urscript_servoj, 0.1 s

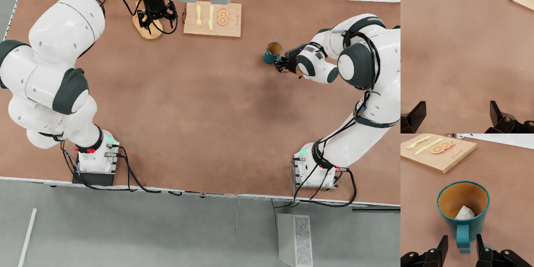R joints 42 15 -25 -145 148 150 -155, 497 -358 70, 62 41 -67, 53 -85 -2, 44. L joints 45 -19 -72 -112 -24 99 -40, 410 216 361, -12 -6 -99, 36 -93 2, 88. Camera -276 13 1204, 29 2 -96, 7 -100 0
servoj([0.7393, 0.2686, -0.4340, -2.5285, 2.5826, 2.6127, -2.6996]) # right
rq_move(129) # right
servoj([0.7881, -0.3395, -1.2503, -1.9502, -0.4211, 1.7262, -0.6992]) # left
rq_move(2) # left

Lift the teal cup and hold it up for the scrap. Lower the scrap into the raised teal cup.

servoj([0.7413, 0.2659, -0.4359, -2.5226, 2.5837, 2.6256, -2.7036]) # right
rq_move(128) # right
rq_move(1) # left
